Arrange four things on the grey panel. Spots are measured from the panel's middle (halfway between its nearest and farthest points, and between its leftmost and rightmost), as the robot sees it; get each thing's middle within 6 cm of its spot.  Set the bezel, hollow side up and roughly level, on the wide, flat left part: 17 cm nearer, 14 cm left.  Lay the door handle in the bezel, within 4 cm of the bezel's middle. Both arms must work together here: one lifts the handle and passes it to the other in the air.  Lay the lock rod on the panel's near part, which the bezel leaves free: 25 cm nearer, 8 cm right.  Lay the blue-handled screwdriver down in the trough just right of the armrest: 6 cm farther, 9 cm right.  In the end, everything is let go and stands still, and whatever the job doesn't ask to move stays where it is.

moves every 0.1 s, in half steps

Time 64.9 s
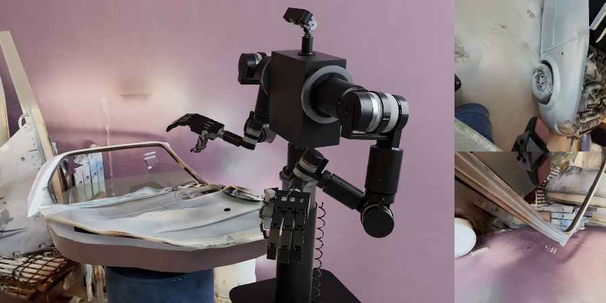C520 R459696809411533469467501594117e559691848 L544698582413536467456471585122e635693623

R499498491500496500500e498500499
R493496468502488501500e496502500
R486492435501478503500e491502497
R485490403501466503500e486504497
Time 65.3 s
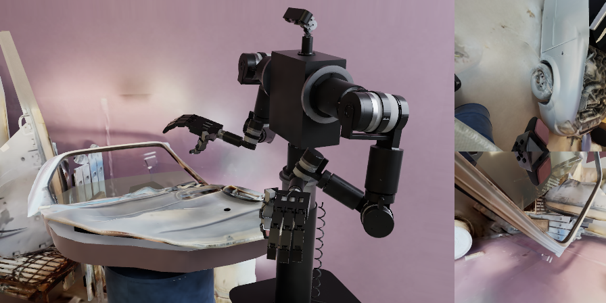C520 R457695798416532457455500589117e557692848 L544698582413536467456471585122e635693623

R491488375503456503500e482504498
R503484352504450506500e480504497
R519484332504444506500e476504495
R539486320504438506500e474504497
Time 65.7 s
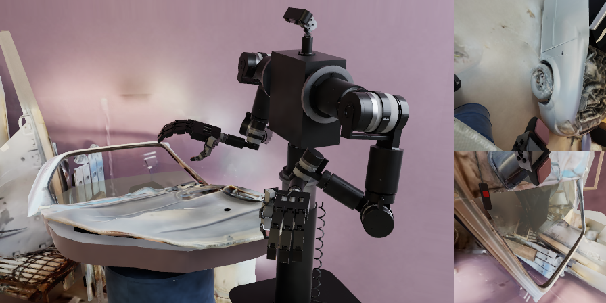C520 R460692764438531428423496564117e553693847 L544698582413536467456471585122e635693623

R563486318504434508500e473504499
R587490323504432508500e472502500
R608494333506432507500e471502498
R624498350506434507500e472502496
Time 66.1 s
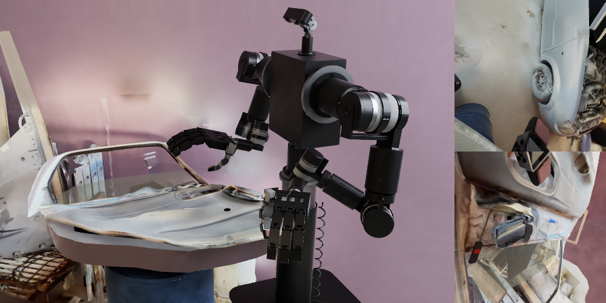C520 R481690726481532407402490517117e547693846 L544698582413536467456471585122e635693623

R635502371506436507500e472502496
R639506396507440505500e473500499
R634510419505446504500e475500497
R620512440505454504500e480500497
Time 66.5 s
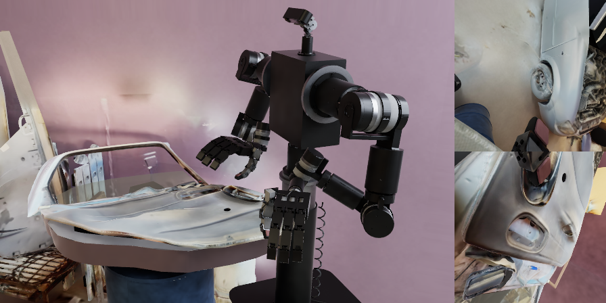C520 R510691704521536409405487473117e542693846 L544698582413536467456471585122e635693623

R600512460505464504500e484500498
R575508476503474503500e487500500
R543506488502484501500e492500499
R514502497500494500500e497500501
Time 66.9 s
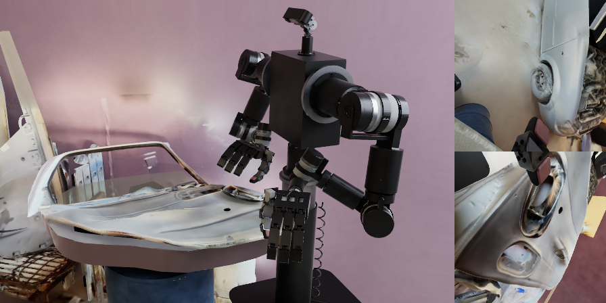C520 R524693700535538414411486457117e539693845 L544698582413536467456471585122e635693623

hold
hold
hold
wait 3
R498514499505500498500e509500499
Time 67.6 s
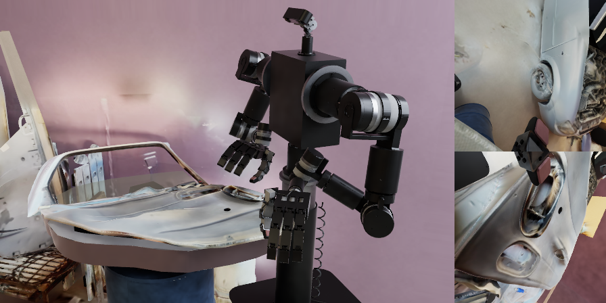C520 R524694700535539415411486457117e540693845 L544698582413536467456471585122e635693623

R498544499513502494500e525502496
R498560499514504490500e534502495
R500546500512504492500e527500495
R500518500504502495500e511500498
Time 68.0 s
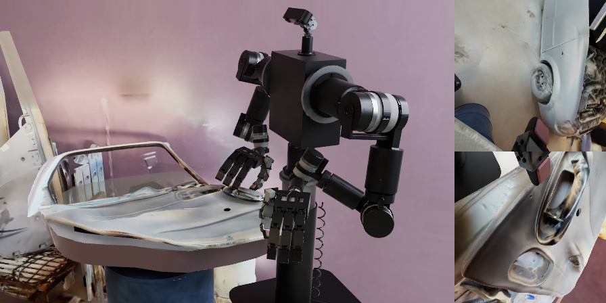C520 R524703700536544418409495458117e545694845 L544698582413536467456471585122e635693623

hold
hold
hold
hold
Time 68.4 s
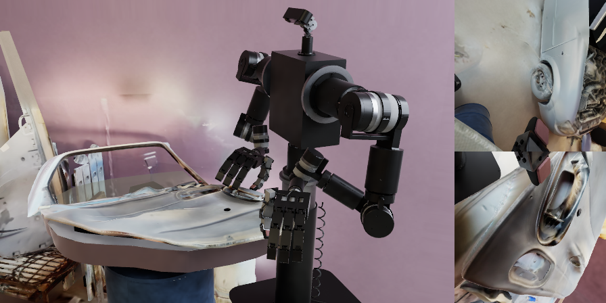C520 R524703700536544418409495458117e544694844 L544698582413536467456471585122e635693623

R499500497e491500497
R496502494504502500500e469500491
R496506494507500498500e452500486
R500506494506498496500e459500489
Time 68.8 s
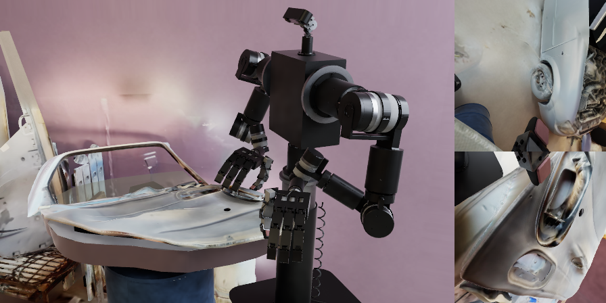C520 R523704699536547419409497458117e539694843 L544698582413536467456471585122e635693623

R499504497e481500495
hold
hold
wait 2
R498500499e494500498
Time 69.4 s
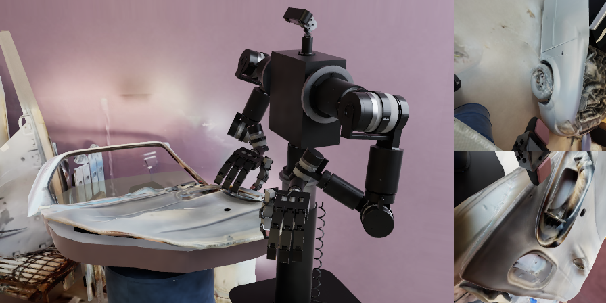C520 R523704699536547420409498458117e536694842 L544698582413536467456471585122e635693623

R495500496504500500500e477498492
R494502493509498499500e459496485
R496502492510496497500e449494483
R500504496511496500500e451494484
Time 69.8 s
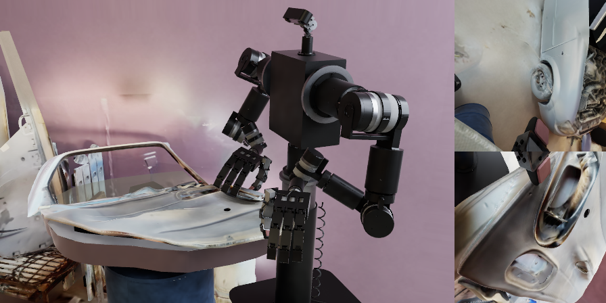C520 R522705698538552424410501457117e529693840 L544698582413536467456471585122e635693623

R501504498508496501500e466494489
Re486498497
hold
hold
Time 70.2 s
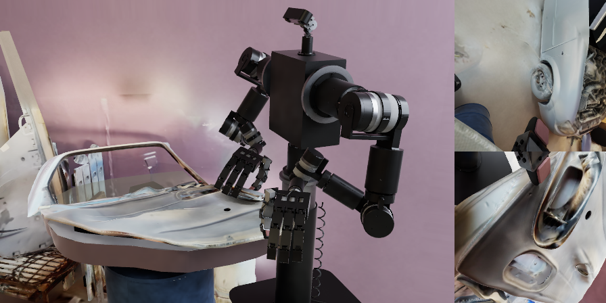C520 R522705697539554425411502455117e526692838 L544698582413536467456471585122e635693623

hold
hold
R500500500500500500460
R500500500500500500460
R500500500500500500494
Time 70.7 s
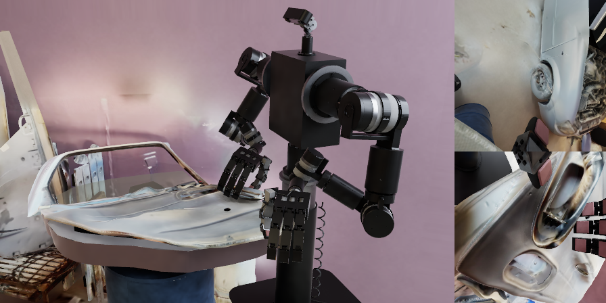C520 R522705698539554425411502455076e526692838 L544698582413536467456471585122e635693623

hold
hold
hold
hold
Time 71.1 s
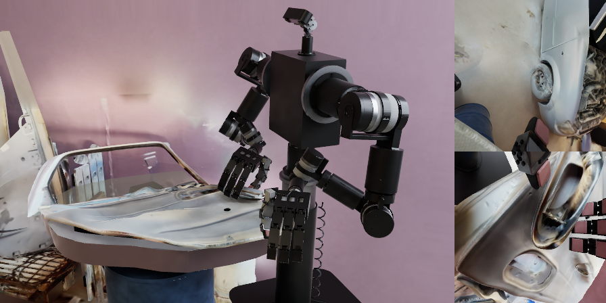C520 R522705697539554425411502455074e525692838 L544698582413536467456471585122e635693623

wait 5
R500480500
R500460500
R494450481e486498469
R487446461e490498452
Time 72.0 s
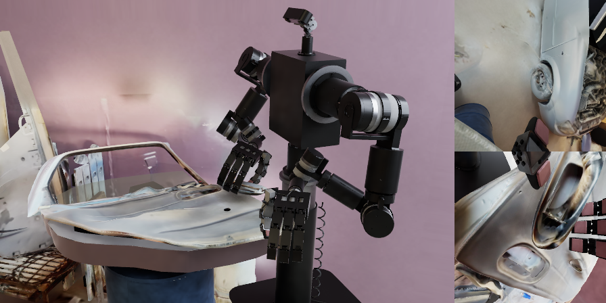C520 R521697695538555426411502455074e522692834 L544698582413536467456471585122e635693623

R485446454
R485444454
R493466474
R499490491e507502492
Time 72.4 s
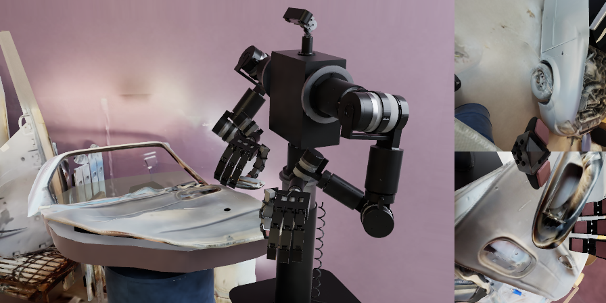C520 R519689688539554425411502455074e517690824 L544698582413536467456471585122e635693623

Re514504503
hold
hold
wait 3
R496500494e501500496
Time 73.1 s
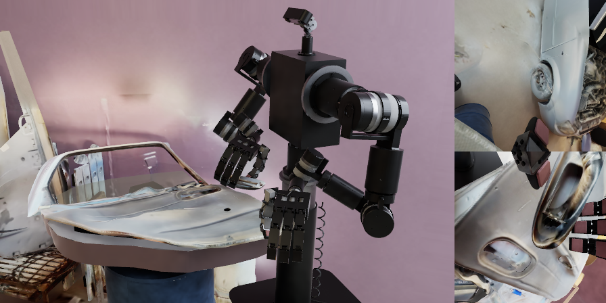C520 R519689688539554425411502455074e518690823 L544698582413536467456471585122e635693623

R489504479e501498485
R477508459e498496470
R468512441e495492456
R463514427e495490445
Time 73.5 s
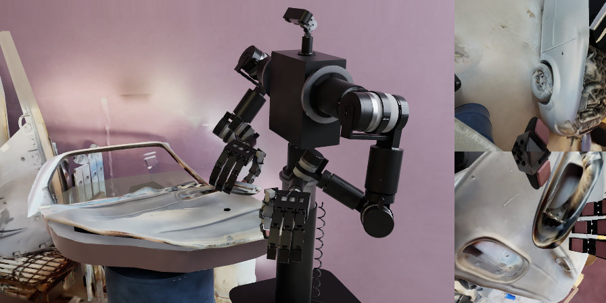C520 R513692678539554425411502455074e518689816 L544698582413536467456471585122e635693623

R460516417498500499500e496486435
R460516411e496482430
R463518410e499478427
R469520412498498499500e502476426
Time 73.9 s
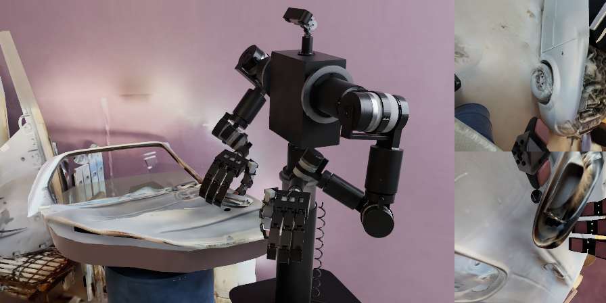C520 R505696659539553425411502455074e518685801 L544698582413536467456471585122e635693623

R475520416498496499500e503474429
R481520425501496498500e506472432
R488518434e508472437
R493516444501498498500e509474446
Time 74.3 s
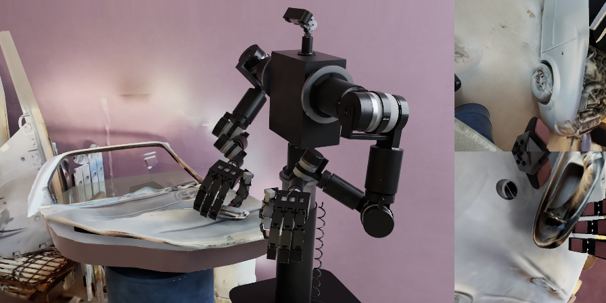C520 R501700643542553426412503453074e519680788 L544698582413536467456471585122e635693623

R498514454e508478456
R501510468501498498500e505482468
R500504483e502490484
R500502494e502496494
